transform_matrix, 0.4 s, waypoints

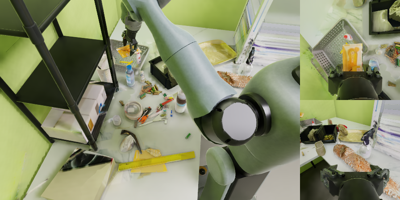R 300 -321 128, 78 24 -57, 27 -96 -4, 103. L 676 314 185, 28 15 -95, -91 -28 -31, 65. Camera -179 441 875, 58 -17 -80, -28 -96 0
right matrix: 0.558 0.274 0.783 0.300 0.129 -0.961 0.245 -0.321 0.820 -0.035 -0.572 0.128; gripper: 0.103
left matrix: 0.309 -0.909 0.278 0.676 -0.949 -0.277 0.149 0.314 -0.058 -0.310 -0.949 0.185; gripper: 0.065

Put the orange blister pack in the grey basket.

left matrix: 0.388 -0.831 0.400 0.781 -0.921 -0.338 0.191 0.348 -0.023 -0.442 -0.897 0.139; gripper: 0.024
